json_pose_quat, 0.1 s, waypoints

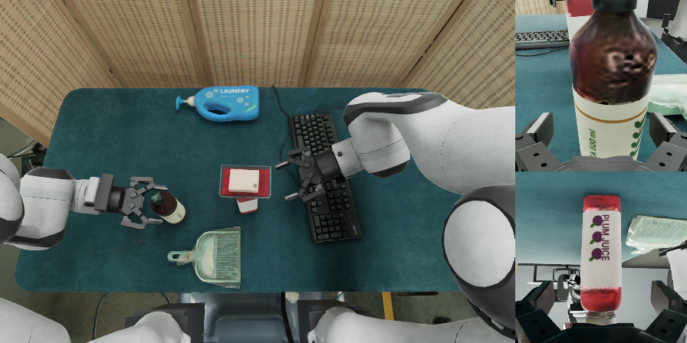R 394 -101 142, -20 88 -42, -97 -22 0, 85. L 351 241 89, -5 -93 -36, -100 6 -1, 85. Camera 142 -23 861, 37 -1 -93, -2 -100 0
{"right": {"position": [0.394, -0.101, 0.142], "rotation": [0.335, -0.659, 0.525, 0.422], "gripper": 0.085}, "left": {"position": [0.351, 0.241, 0.089], "rotation": [0.411, 0.564, -0.600, 0.392], "gripper": 0.085}}

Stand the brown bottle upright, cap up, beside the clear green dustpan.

{"right": {"rotation": [0.333, -0.660, 0.525, 0.422]}, "left": {"position": [0.347, 0.283, 0.111], "rotation": [0.421, 0.557, -0.600, 0.390]}}
